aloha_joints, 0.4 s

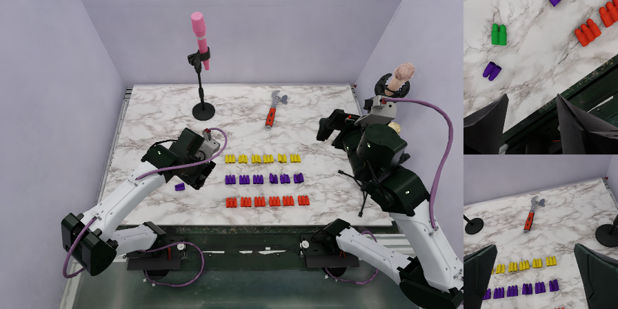R joints 33 45 73 -38 35 17, 242 -251 403, 99 -4 -15, -7 -98 -18, 87. L joints -37 67 62 -59 3 2, 192 157 167, 34 -29 -89, -64 -77 1, 51. Camera -174 46 947, 51 -1 -86, -1 -100 0
[-0.638, 1.174, 1.087, -1.022, 0.044, 0.044, 0.59, 0.583, 0.792, 1.267, -0.669, 0.612, 0.303, 1.00]

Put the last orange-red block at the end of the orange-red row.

[-0.421, 1.090, 1.075, -1.118, 0.092, 0.159, 0.60, 0.583, 0.792, 1.267, -0.669, 0.612, 0.303, 1.00]
